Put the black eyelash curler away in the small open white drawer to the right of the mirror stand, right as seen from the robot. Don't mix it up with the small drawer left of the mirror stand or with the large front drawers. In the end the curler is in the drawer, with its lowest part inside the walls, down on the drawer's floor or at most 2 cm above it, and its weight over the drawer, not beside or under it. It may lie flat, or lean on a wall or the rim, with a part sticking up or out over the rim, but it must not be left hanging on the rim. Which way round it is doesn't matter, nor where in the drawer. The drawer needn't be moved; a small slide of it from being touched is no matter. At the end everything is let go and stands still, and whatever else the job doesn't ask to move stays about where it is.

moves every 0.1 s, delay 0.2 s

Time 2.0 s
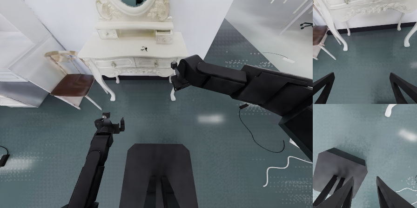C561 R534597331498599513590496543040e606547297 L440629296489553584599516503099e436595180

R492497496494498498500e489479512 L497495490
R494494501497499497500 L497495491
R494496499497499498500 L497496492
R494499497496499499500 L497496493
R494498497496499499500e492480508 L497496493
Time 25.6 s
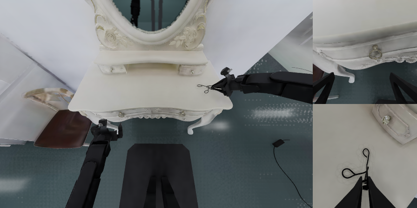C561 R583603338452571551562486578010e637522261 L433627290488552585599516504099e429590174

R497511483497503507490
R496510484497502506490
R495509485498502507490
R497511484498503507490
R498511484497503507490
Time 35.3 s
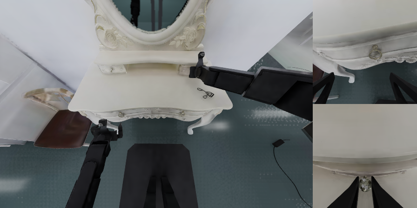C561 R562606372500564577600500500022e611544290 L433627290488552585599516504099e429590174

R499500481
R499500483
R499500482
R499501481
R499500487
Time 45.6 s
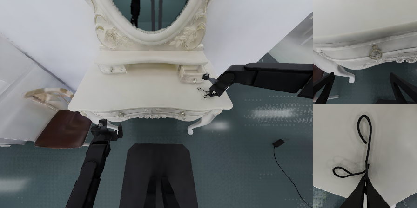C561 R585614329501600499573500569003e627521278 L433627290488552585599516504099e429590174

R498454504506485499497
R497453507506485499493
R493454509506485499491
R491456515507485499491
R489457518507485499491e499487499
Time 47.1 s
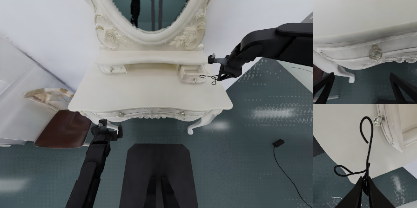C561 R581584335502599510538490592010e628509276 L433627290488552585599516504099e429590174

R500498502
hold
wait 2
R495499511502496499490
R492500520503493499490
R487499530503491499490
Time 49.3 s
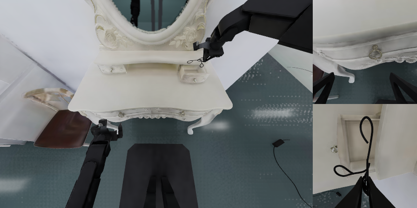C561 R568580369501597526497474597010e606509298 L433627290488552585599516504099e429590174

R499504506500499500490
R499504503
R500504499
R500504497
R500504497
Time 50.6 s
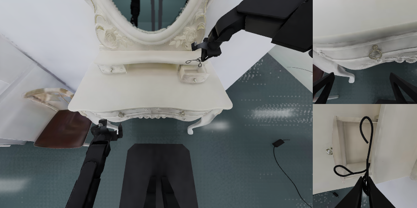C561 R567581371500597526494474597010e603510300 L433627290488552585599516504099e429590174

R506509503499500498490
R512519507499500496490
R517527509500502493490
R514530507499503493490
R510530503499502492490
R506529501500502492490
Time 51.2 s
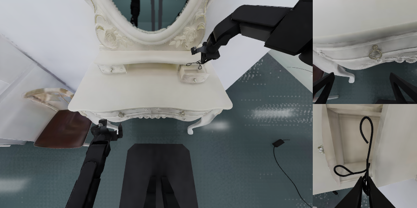C561 R571589374505597525493475597010e601513302 L433627290488552585599516504099e429590174

R503518500500501495490
R504515499499500497490
R505514502
R505516500
R504516499500500497490
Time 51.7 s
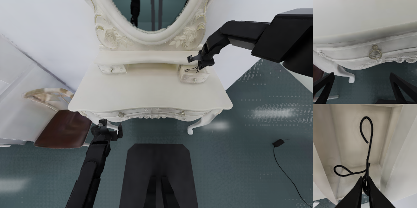C561 R572598374510596525494476597010e597518304 L433627290488552585599516504099e429590174

R504512500
R503509500
R503509500
R504510500
R504508500
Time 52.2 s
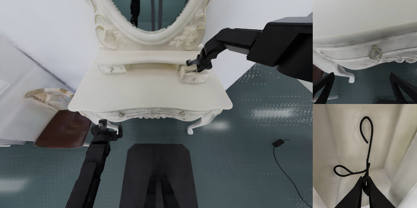C561 R572604374511596525494476597010e597521304 L433627290488552585599516504099e429590174

R504506500
R504505501
R504504501
R504504500
R503503501
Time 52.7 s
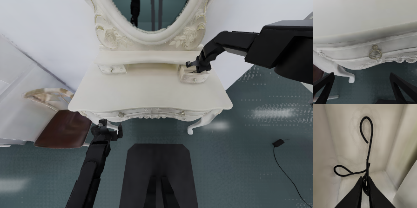C561 R572606374511596525494476597010e596522305 L433627290488552585599516504099e429590174

R504502501
R502501500
hold
hold
hold
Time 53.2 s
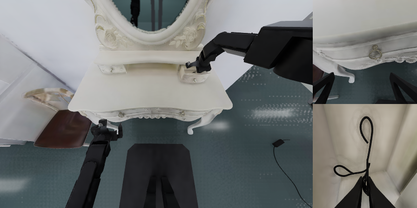C561 R572607374513596525493476597010e596522305 L433627290488552585599516504099e429590174

R501500501500501499514
R501500501500501499512
R499500500500500500510
hold
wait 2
R500486500
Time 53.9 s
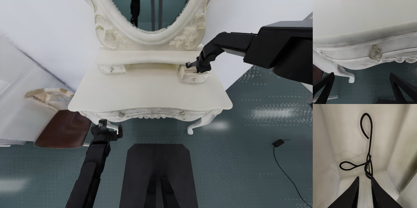C561 R573606374514596525494476597021e595521305 L433627290488552585599516504099e429590174

R501473500499501500500
R498460501
R500448506
R494447497503498505500
R489450487502497510500
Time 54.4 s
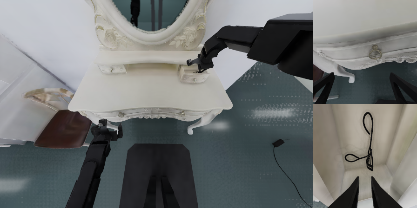C561 R574596373516596522495479598021e598517303 L433627290488552585599516504099e429590174

R488459482501496511500
R489465484502497510500e525492482
R490479490502497506500e515498489
R493489497502498503500
R497494500
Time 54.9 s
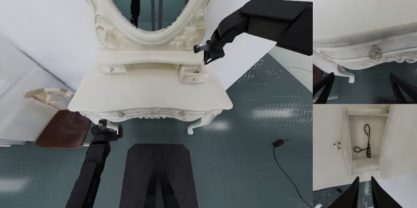C561 R570580366501597523496477597021e607510298 L433627290488552585599516504099e429590174

R497495500
R497495500
R497495500
R498496500
R499497500
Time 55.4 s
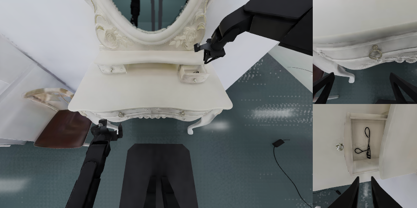C561 R569580366501597523495477597021e608510297 L433627290488552585599516504099e429590174

R500498500
hold
hold
hold
hold
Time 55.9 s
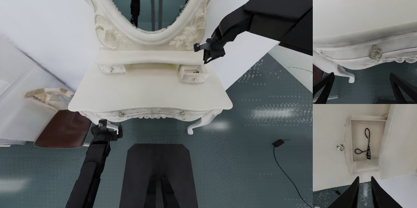C561 R569580366501597524494476597021e608510297 L433627290488552585599516504099e429590174

hold
hold
hold
hold
hold
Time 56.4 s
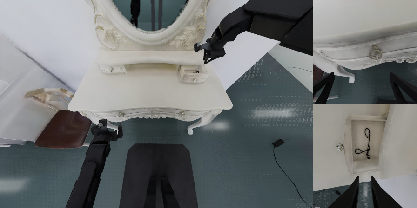C561 R569580366501597524494476597021e608510297 L433627290488552585599516504099e429590174

hold
hold
hold
hold
hold
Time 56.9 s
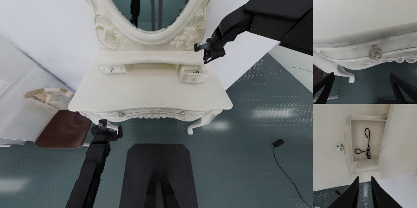C561 R569579366501597524494476597021e608510297 L433627290488552585599516504099e429590174

hold
hold
hold
hold
hold
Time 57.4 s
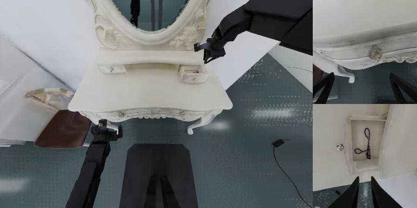C561 R569579366501597524495476597021e608510297 L433627290488552585599516504099e429590174

done
